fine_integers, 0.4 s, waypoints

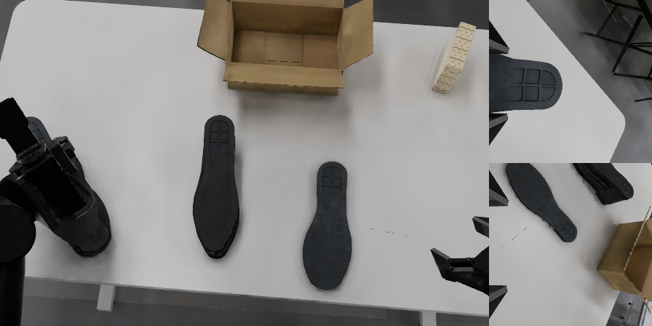R 418 -284 171, 51 49 -71, 70 -72 0, 79. L 466 405 137, 46 45 -77, 70 -72 0, 62. Camera 142 6 1094, 36 5 -93, 15 -99 0
41778,-28372,17070,-24700,-10024,-10280,7923,46634,40457,13697,-25350,-10255,-9152,6217

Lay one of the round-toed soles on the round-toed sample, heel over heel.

41746,-28484,17107,-24710,-10030,-10274,8008,47745,25561,13514,-26929,-7946,-9914,2714
